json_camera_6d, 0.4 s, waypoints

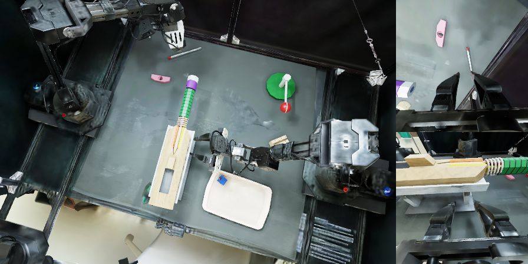R -13 52 896, -91 -13 39, 25 -94 25, 44. L -70 -318 948, 1 25 97, -16 -96 24, 28. Camera 936, 0 -25 -97
{"right": {"position": [-0.013, 0.052, 0.896], "rotation": [-0.335, -0.325, -0.885, 0.246, -0.936, 0.251], "gripper": 0.044}, "left": {"position": [-0.070, -0.318, 0.948], "rotation": [-0.987, 0.159, -0.034, -0.162, -0.956, 0.245], "gripper": 0.028}}

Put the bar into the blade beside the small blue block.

{"right": {"position": [-0.013, 0.052, 0.896], "rotation": [-0.335, -0.325, -0.885, 0.245, -0.936, 0.251], "gripper": 0.044}, "left": {"position": [-0.088, -0.324, 0.982], "rotation": [-0.949, 0.303, -0.091, -0.316, -0.917, 0.243], "gripper": 0.028}}
